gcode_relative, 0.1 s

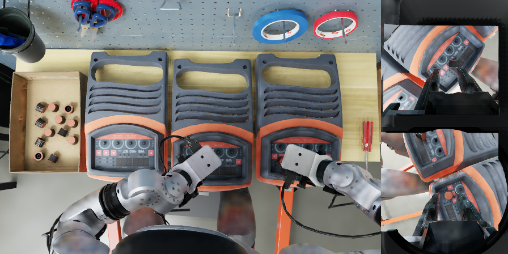R 153 -204 116, 14 49 -86, 95 -31 -2, 31. L 143 -6 119, 32 -36 -88, -77 -64 -1, 32. Camera 153 0 855, 10 2 -99, 3 -100 -2

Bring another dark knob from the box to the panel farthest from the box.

T1 G91 G1 X-0.7 Y2.1 Z0.0 A0.0 B-0.2 C-0.6 S31.6
T2 G91 G1 X0.8 Y10.8 Z-0.4 A0.7 B0.8 C1.1 S31.4
